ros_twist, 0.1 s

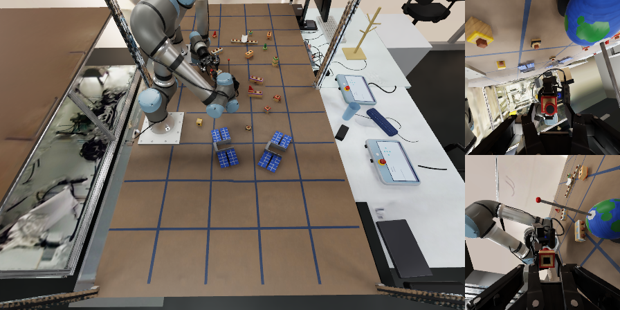R 320 -112 188, -34 94 -9, 26 0 -97, 31. L 309 -85 191, 40 -90 -16, 90 36 25, 57. Camera 434 -1131 991, -1 49 -87, 100 -1 -1

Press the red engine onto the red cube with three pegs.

right_twist: {linear: {x: 0.000, y: 0.000, z: 0.000}, angular: {x: 0.00, y: 0.00, z: 0.00}}
right_gripper: {position: 0.000}
left_twist: {linear: {x: 0.004, y: -0.007, z: -0.002}, angular: {x: 0.00, y: 0.00, z: 0.00}}
left_gripper: {position: 0.057}
